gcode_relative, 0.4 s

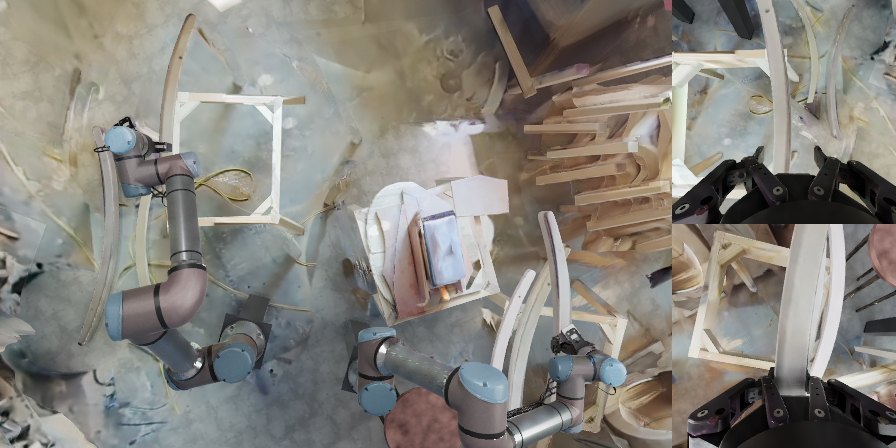R 292 -819 577, 0 -1 -100, -27 96 -1, 45. L 554 665 539, -1 0 -100, -25 97 0, 80. Camera 587 156 2285, -7 -7 -100, 26 -96 5

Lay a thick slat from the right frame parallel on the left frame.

T1 G91 G1 X61.5 Y82.2 Z35.0 A0.3 B0.0 C0.3 S4.0
T2 G91 G1 X-85.9 Y47.3 Z-41.7 A-0.6 B3.0 C-1.6 S80.1
